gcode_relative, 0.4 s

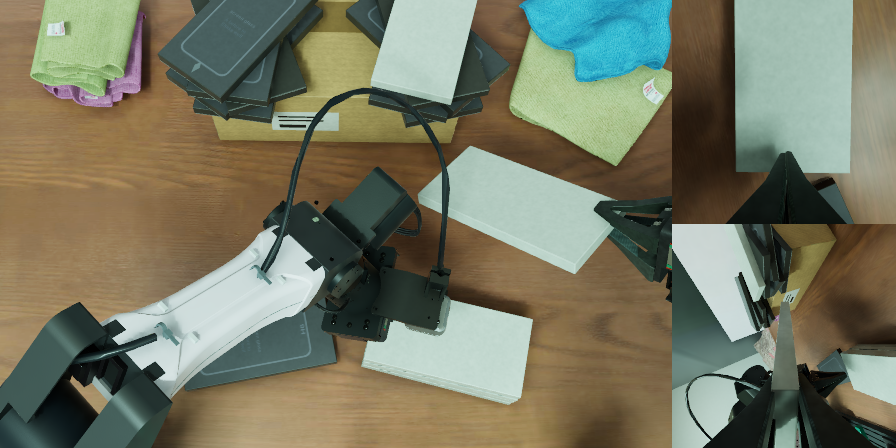R 283 -258 249, 55 71 -44, -43 -21 -88, 12. L 222 -46 89, -9 -40 -91, -97 25 -1, 0. Camera 32 11 904, 35 0 -94, 0 -100 0

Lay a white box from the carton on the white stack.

T1 G91 G1 X-68.0 Y4.5 Z-59.1 A-1.9 B-0.1 C16.4 S0.0
T2 G91 G1 X1.4 Y-1.8 Z-7.4 A-0.1 B-0.1 C0.0 S0.0
